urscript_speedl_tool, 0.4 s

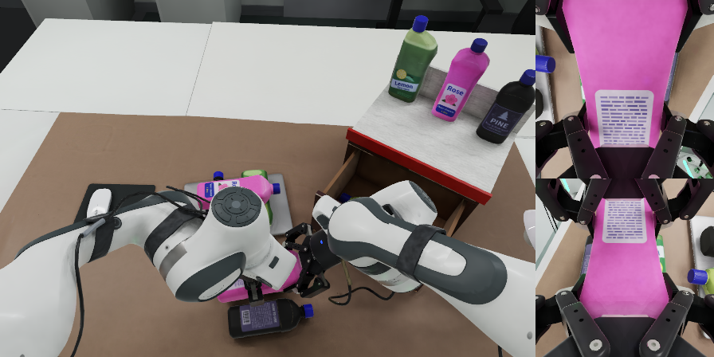R 24 764 319, -68 73 -9, -20 -7 98, 80. L -41 773 306, 2 100 8, 20 8 -98, 70. Camera 924, -1 80 60, 100 1 0

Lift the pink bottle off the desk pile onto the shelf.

speedl(in_tool([0.008, -0.004, -0.020, -0.01, 0.00, -0.01]), a=5) # right
rq_move(0) # right
speedl(in_tool([0.002, 0.002, 0.003, 0.00, 0.00, 0.00]), a=5) # left
rq_move(107) # left
